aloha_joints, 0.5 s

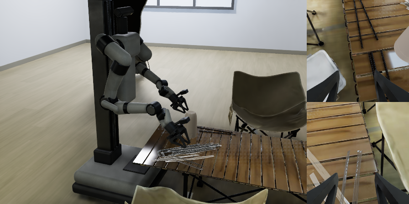R joints 29 8 6 -130 1 49 -2, 492 -250 118, 76 -8 -64, -11 -99 0, 50. L joints 53 61 13 -142 44 19 18, 348 242 97, 76 -8 -64, -11 -99 0, 49. Torso joints 400. Base. Camera 868 -1673 875, -34 88 -34, 93 36 0
[0.930, 1.070, 0.221, -2.470, 0.762, 0.330, 0.307, 0.55, 0.514, 0.134, 0.109, -2.268, 0.014, 0.863, -0.036, 0.55, 0.400, 0.000, 0.000, 0.000]

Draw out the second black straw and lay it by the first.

done
